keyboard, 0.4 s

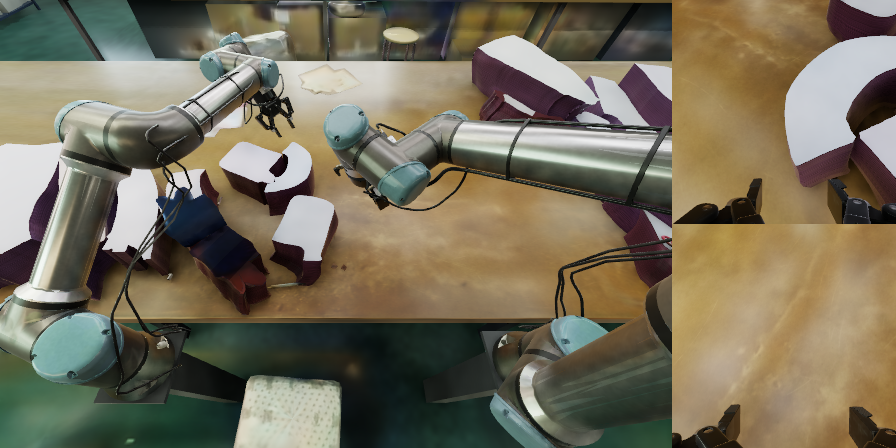R 102 549 505, 28 90 34, 45 20 -87, 88. L -183 623 874, 47 83 -31, -75 19 -63, 57. Camera 762, 0 81 58, 100 0 0

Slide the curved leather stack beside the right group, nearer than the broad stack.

R> a71 f34 s67 i3 q16 l8 L> x1
